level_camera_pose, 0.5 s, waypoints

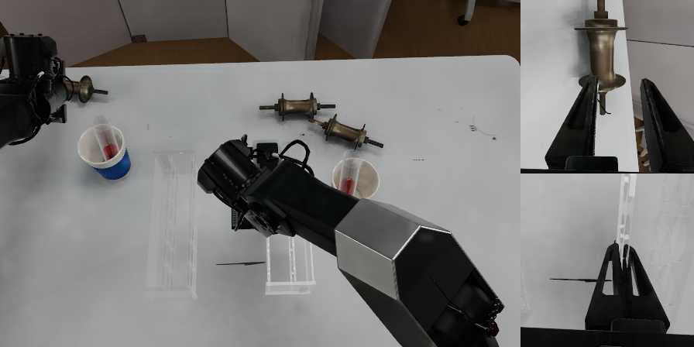R 11 676 260, -1 94 34, 100 0 2, 3. L -367 669 508, -18 67 72, 13 -71 69, 34. Camera 755, 0 90 44, 100 0 0
R503669315499594534600500502003 L408667377482567572513429569034

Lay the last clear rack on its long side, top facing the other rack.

R503671315500595531600499503000
